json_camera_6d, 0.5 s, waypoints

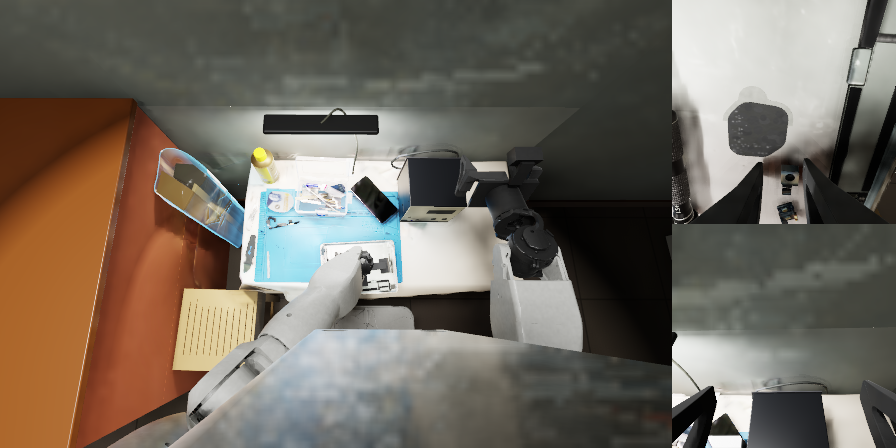R 294 -122 643, -2 -80 60, 100 -1 2, 89. L 53 155 1048, -1 26 97, 13 96 -26, 25. Base. Head 0 75. Camera 1072, 0 -26 -97
{"right": {"position": [0.294, -0.122, 0.643], "rotation": [0.011, -0.598, -0.801, 1.000, -0.006, 0.018], "gripper": 0.089}, "left": {"position": [0.053, 0.155, 1.048], "rotation": [0.991, -0.123, 0.045, 0.131, 0.958, -0.257], "gripper": 0.025}, "base": [0.000, 0.000, 0.000], "head": [0.000, 1.305]}

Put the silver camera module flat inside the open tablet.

{"right": {"position": [0.294, -0.122, 0.643], "rotation": [0.010, -0.596, -0.803, 1.000, -0.006, 0.017], "gripper": 0.089}, "left": {"position": [0.036, 0.139, 1.004], "rotation": [0.988, 0.151, -0.036, -0.155, 0.948, -0.277], "gripper": 0.026}, "base": [0.000, 0.000, 0.000], "head": [0.000, 1.305]}
